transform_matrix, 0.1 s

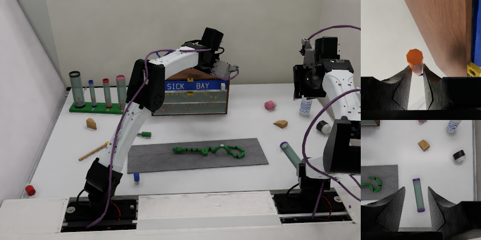R 241 -322 239, 81 1 -59, 1 -100 -1, 39. L 554 -6 229, 87 -5 -49, -44 39 -81, 18. Camera -765 120 822, 83 -5 -55, -5 -100 0
right matrix: 0.587 0.007 0.809 0.241 -0.001 -1.000 0.009 -0.322 0.809 -0.006 -0.587 0.239; gripper: 0.039
left matrix: -0.231 -0.438 0.869 0.554 -0.918 0.394 -0.045 -0.006 -0.323 -0.808 -0.493 0.229; gripper: 0.018

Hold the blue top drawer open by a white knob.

right gripper: 0.040
left matrix: -0.233 -0.438 0.868 0.553 -0.919 0.392 -0.049 -0.007 -0.319 -0.809 -0.494 0.220; gripper: 0.000
